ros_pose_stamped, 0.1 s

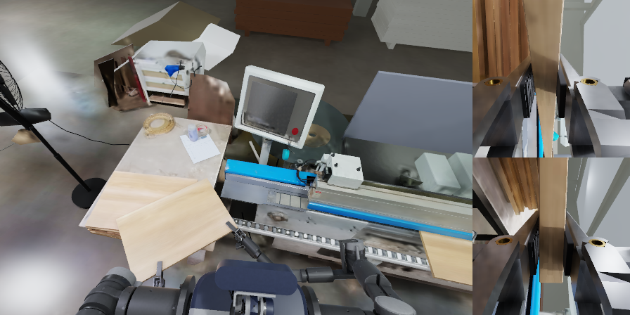R 409 90 161, 65 76 0, 1 0 100, 15. L 190 382 163, 97 23 -1, 1 0 100, 15. Camera -54 42 1288, 63 3 -78, 8 -100 2
right_pose: {position: {x: 0.4094, y: 0.0904, z: 0.1610}, orientation: {x: 0.248, y: 0.663, z: 0.662, w: 0.244}}
right_gripper: {position: 0.0153}
left_pose: {position: {x: 0.1905, y: 0.3815, z: 0.1629}, orientation: {x: 0.442, y: 0.557, z: 0.551, w: 0.437}}
left_gripper: {position: 0.0151}

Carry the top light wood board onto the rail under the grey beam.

right_pose: {position: {x: 0.4113, y: 0.0755, z: 0.1617}, orientation: {x: 0.248, y: 0.663, z: 0.661, w: 0.250}}
right_gripper: {position: 0.0000}
left_pose: {position: {x: 0.1948, y: 0.3683, z: 0.1627}, orientation: {x: 0.449, y: 0.552, z: 0.550, w: 0.437}}
left_gripper: {position: 0.0000}
